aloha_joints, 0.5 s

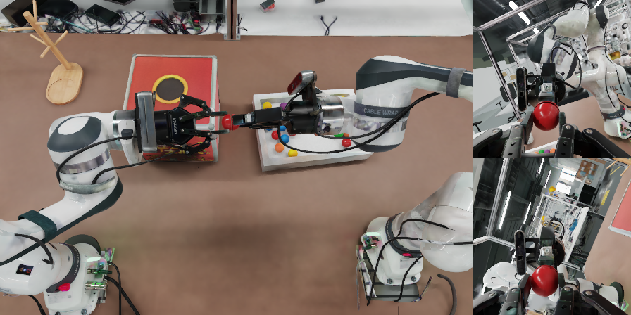R joints 50 -29 1 -151 126 131 -66, 239 -17 479, 0 100 1, 35 1 -94, 34. L joints -18 -34 -32 -152 -129 120 146, 239 16 477, 2 -100 1, -94 -2 -35, 34. Camera -73 23 1027, 38 -5 -92, -9 -100 2
[-0.307, -0.598, -0.565, -2.646, -2.259, 2.099, 2.552, 0.40, 0.879, -0.508, 0.026, -2.632, 2.195, 2.280, -1.159, 0.41]

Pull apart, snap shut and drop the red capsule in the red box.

[-0.300, -0.582, -0.595, -2.627, -2.279, 2.104, 2.557, 0.00, 0.892, -0.485, 0.033, -2.609, 2.199, 2.280, -1.160, 0.00]
